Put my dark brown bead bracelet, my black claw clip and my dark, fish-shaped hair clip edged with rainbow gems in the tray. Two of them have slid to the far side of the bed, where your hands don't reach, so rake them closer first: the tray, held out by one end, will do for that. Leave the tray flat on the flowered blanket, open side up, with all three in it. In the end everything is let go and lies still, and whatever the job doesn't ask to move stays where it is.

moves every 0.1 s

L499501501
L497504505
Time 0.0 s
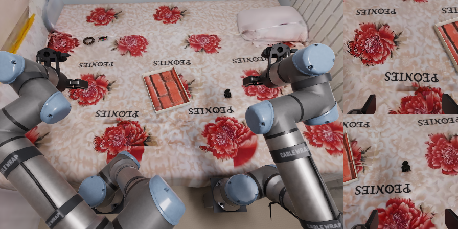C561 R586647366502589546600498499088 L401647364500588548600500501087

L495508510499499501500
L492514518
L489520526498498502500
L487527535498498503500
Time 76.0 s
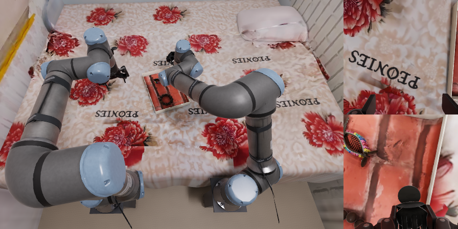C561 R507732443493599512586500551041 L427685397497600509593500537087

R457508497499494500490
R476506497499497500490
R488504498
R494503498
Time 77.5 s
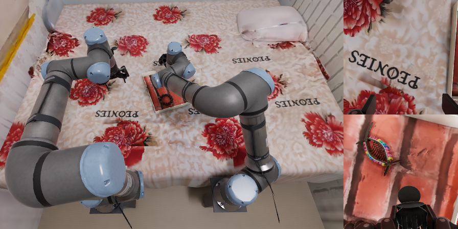C561 R496735442492599511583500555041 L427685397497600509593500537087

R500512500
R500511500
R500511500
R500508500
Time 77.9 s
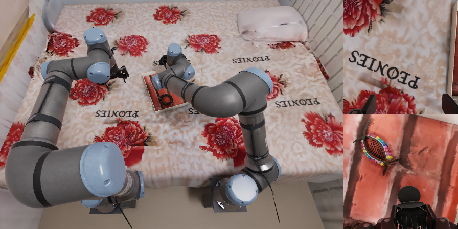C561 R497738442492599511583500555041 L427685397497600509593500537087

R500507501
R500507501
R500507501
R500507500
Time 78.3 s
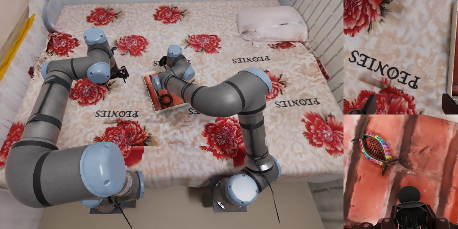C561 R496740442492599511583500555041 L427685397497600509593500537087

R500506500
R500506500
R500505500
R500505500
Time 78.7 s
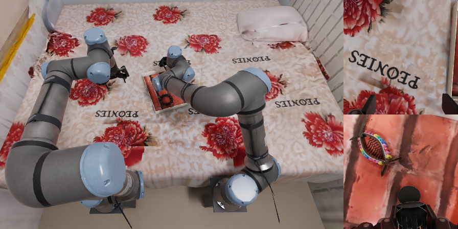C561 R496741442492599511583500555041 L427685397497600509593500537087

R500505500
R500504500
R500504500
R500504500
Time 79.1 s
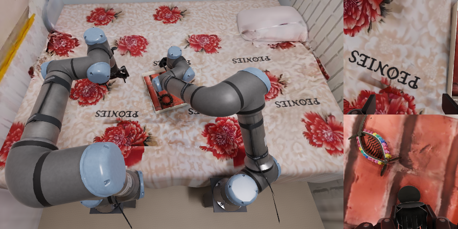C561 R497742442492599511583500555041 L427685397497600509593500537087

R500504500
R500505500
R500505500
R499505500
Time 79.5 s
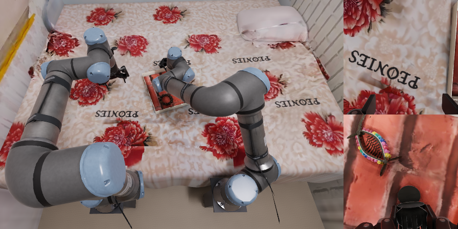C561 R497743442492599511583500555041 L427685397497600509593500537087

R499503501
R499502501
hold
hold
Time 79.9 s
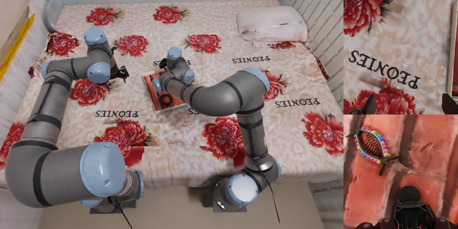C561 R497744442492599511583500555041 L427685397497600509593500537087

hold
hold
R500500500501500500522
R500500500501500500522
R500500500500500500522
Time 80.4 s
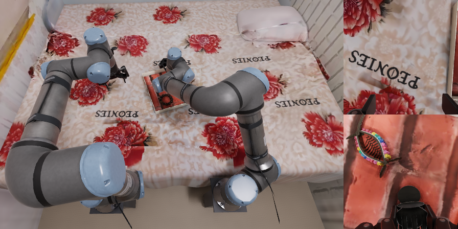C561 R496744442492599511583500555041 L427685397497600509593500537087

R501500499500500500522
R501500499500500500521
R501500499500500500505
hold
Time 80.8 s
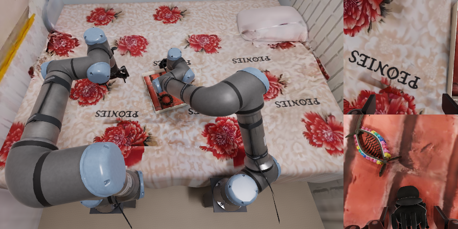C561 R496745442492599511583500555063 L427685397497600509593500537087

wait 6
R500486501
R500472501
R508455497
R516441493
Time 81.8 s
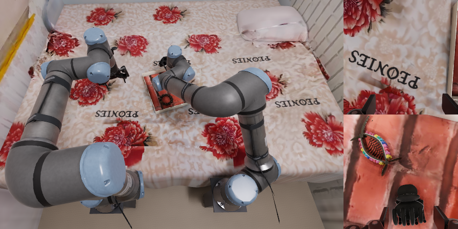C561 R497739442492599511583500555063 L427685397497600509593500537087

R530437486500500500509
R542437481500500500509
R551439476500500500514
R557442473500500500514
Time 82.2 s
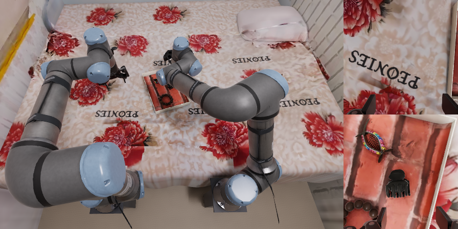C561 R506723438492599512583500555070 L427685397497600509593500537087

R560443472499500500515
R561444471499500500511
R560446472499500500513
R559448473500500500511
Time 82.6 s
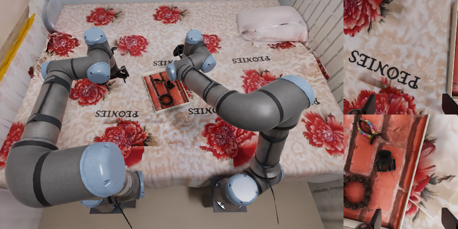C561 R520710432492599511583500555082 L427685397497600509593500537087

R544461479500500500507
R530474486500500500505
R517486491
R508494495
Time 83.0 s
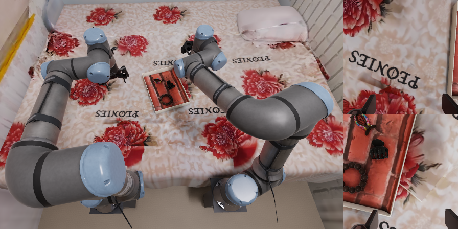C561 R528702428492599512583500555088 L427685397497600509593500537087

R504498497
R502500498
hold
hold
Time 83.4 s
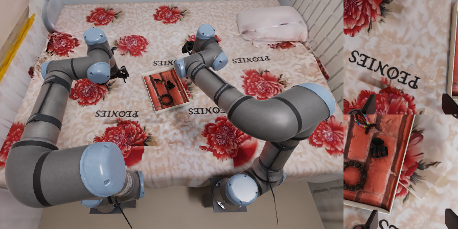C561 R529702427492599512583500555088 L427685397497600509593500537087

hold
hold
hold
hold
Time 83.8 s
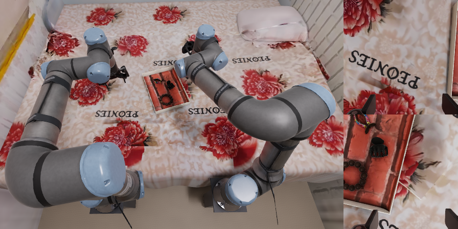C561 R529702427492599511583500555088 L427685397497600509593500537087

hold
hold
hold
hold
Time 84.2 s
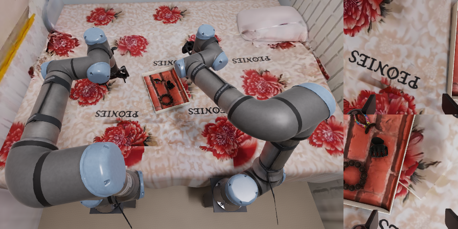C561 R529702427492599511583500555088 L427685397497600509593500537087

hold
hold
hold
hold
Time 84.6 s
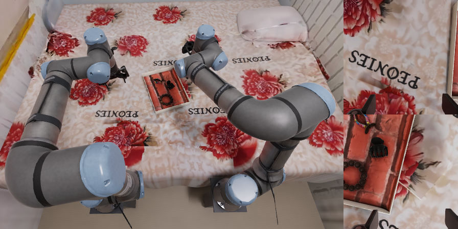C561 R529702427492599511583500555088 L427685397497600509593500537087

done
